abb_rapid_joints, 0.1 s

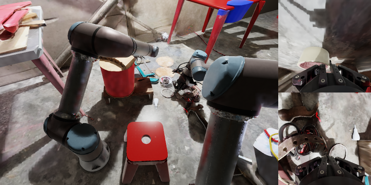R joints 103 -54 87 -120 -76 -12, 603 37 25, -10 22 -97, -42 88 24, 2. L joints 86 -47 76 -76 -67 -157, 551 512 36, -61 43 -66, -58 -82 0, 16. Camera -123 6 733, 62 28 -73, 42 -91 0
T_ROB_R: MoveAbsJ [103.2,-53.5,86.7,-119.9,-76.1,-11.9], vmax, fine, tool0;
T_ROB_R: g_MoveTo 2.1;
T_ROB_L: MoveAbsJ [86.5,-46.8,75.9,-75.8,-67.5,-156.7], vmax, fine, tool0;
T_ROB_L: g_MoveTo 15.6;

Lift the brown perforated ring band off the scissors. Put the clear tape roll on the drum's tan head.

T_ROB_R: MoveAbsJ [103.2,-53.5,86.7,-119.8,-76.1,-11.9], vmax, fine, tool0;
T_ROB_R: g_MoveTo 0.0;
T_ROB_L: MoveAbsJ [86.5,-46.8,75.6,-75.6,-67.5,-156.7], vmax, fine, tool0;
T_ROB_L: g_MoveTo 0.0;
